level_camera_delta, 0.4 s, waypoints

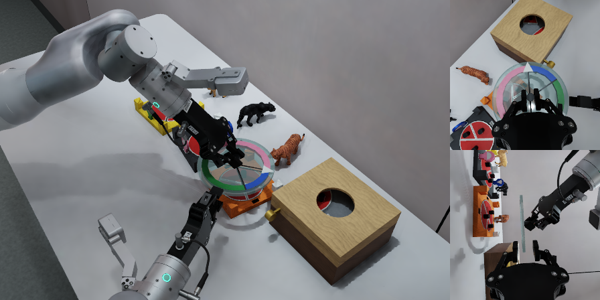R -19 602 488, 43 0 90, 1 -100 0, 26. L 17 584 574, 68 71 -18, -26 0 -97, 13. Camera 717, 0 70 71, 100 0 0

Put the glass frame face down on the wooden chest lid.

R511501524500500500499 L500500500500500500487
